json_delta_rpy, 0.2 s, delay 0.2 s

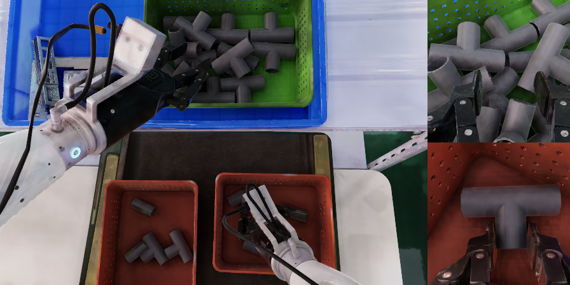R 530 -10 61, 44 30 -85, 51 -86 -5, 23. L 736 98 389, 72 -44 -53, -52 -85 0, 42. Camera 455 18 896, 26 8 -96, 6 -100 -6

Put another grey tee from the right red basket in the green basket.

{"right": {"grip": 0.00}, "left": {"position": {"x": -17.9, "y": 8.6, "z": 10.9}, "rotation": {"roll": 2.7, "pitch": 0.2, "yaw": -1.7}}}
